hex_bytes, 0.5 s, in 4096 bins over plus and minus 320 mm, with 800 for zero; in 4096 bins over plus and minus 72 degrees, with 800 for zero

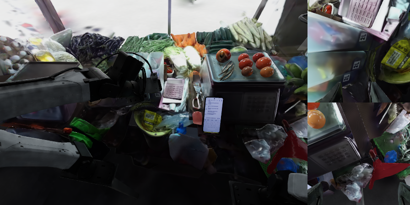R 449 237 269, 22 89 39, 88 -1 -48, 80. L -75 391 394, 27 71 65, 20 62 -76, 31. Camera 651, -6 77 64, 100 7 0

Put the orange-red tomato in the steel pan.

8028007FE8008008002C17FF7FC7FC802803801ADD
